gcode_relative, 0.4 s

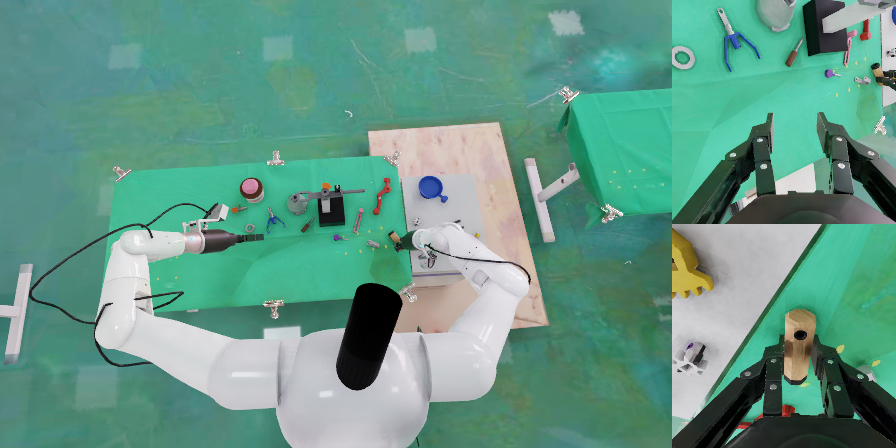R 412 -234 20, 22 14 -97, -55 83 0, 26. L 394 289 218, 26 -55 -80, -10 -83 54, 43. Camera 55 30 1415, 30 -1 -95, -3 -100 0

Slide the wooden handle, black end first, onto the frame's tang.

T1 G91 G1 X-1.2 Y2.1 Z17.9 A10.4 B3.4 C-11.8 S0.0
T2 G91 G1 X0.0 Y0.0 Z0.0 A0.0 B0.0 C0.0 S42.1
